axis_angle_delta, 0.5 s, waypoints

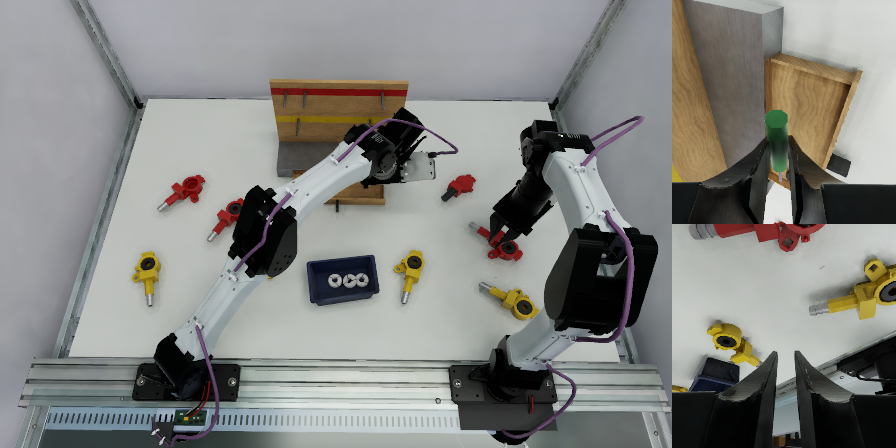R 261 -307 125, -1 1 -100, -75 -67 0, 14. L 450 -58 82, 47 -16 -87, -88 -6 -46, 15. Camera -174 16 938, 50 0 -87, 1 -100 0

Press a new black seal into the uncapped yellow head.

right position: 0.0 0.0 0.0; rotation: 0.01 0.04 1.00 0.1; gripper: 1.3
left position: 0.0 0.9 -3.3; rotation: 0.83 0.46 -0.31 6.8; gripper: 0.0
